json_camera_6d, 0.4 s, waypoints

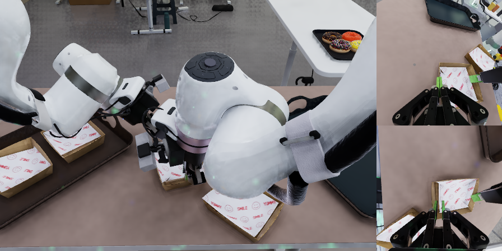R 1 114 661, -7 58 81, -28 -79 54, 15. L -43 39 758, 69 59 42, 26 33 -91, 2. Camera 564, 0 -75 -66
{"right": {"position": [0.001, 0.114, 0.661], "rotation": [-0.958, 0.188, -0.215, -0.277, -0.793, 0.543], "gripper": 0.015}, "left": {"position": [-0.043, 0.039, 0.758], "rotation": [0.671, -0.738, -0.078, 0.262, 0.334, -0.905], "gripper": 0.002}}

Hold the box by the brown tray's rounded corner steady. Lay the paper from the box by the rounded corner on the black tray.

{"right": {"position": [0.001, 0.124, 0.677], "rotation": [-0.959, 0.190, -0.212, -0.277, -0.795, 0.540], "gripper": 0.016}, "left": {"position": [-0.042, 0.040, 0.757], "rotation": [0.671, -0.738, -0.078, 0.260, 0.333, -0.906], "gripper": 0.002}}
